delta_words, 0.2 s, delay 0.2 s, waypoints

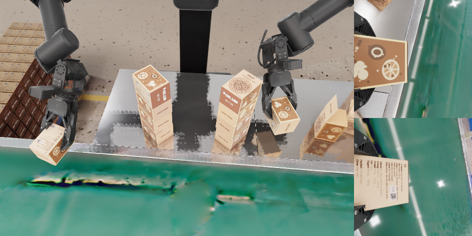R -414 747 465, -29 71 -64, -91 0 42, 68. L 350 756 576, 15 72 -68, -98 0 -21, 69. Camera 859, -1 80 60, 100 2 0

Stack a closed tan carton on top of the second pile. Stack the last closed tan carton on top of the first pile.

R right 71 up 95 away 27 tipnear 1 ccw 17 close 7 L left 16 up 110 near 30 tipnear 1 cw 31 close 6
